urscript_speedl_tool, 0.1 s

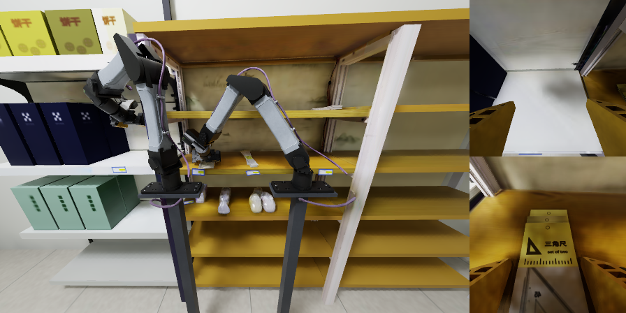R -155 251 735, -6 58 81, 100 -1 8, 92. L -505 55 724, 1 56 83, 100 -1 0, 93. Camera 264, -1 31 95, 100 2 0

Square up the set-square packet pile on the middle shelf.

speedl(in_tool([0.003, 0.010, 0.008, -0.06, 0.01, 0.03]), a=5) # right
rq_move(111) # right
speedl(in_tool([0.000, 0.000, 0.000, 0.00, 0.00, 0.00]), a=5) # left
rq_move(0) # left
